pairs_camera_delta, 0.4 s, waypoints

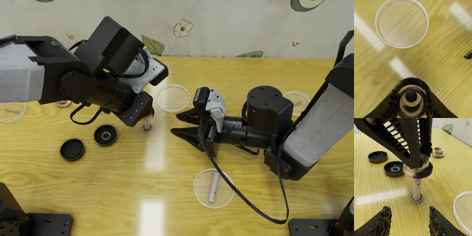R 5 14 576, -93 -10 35, 28 -80 52, 37. L -71 -22 578, 35 17 92, 72 58 -39, 28. Camera 564, 0 -54 -84

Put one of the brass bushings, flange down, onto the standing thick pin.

R: position x=+0 y=+0 z=+0 rotation rx=-0.1 ry=+0.3 rz=+0.1 grip=+1 | L: position x=+0 y=+11 z=+17 rotation rx=+0.3 ry=+0.1 rz=+0.5 grip=-28
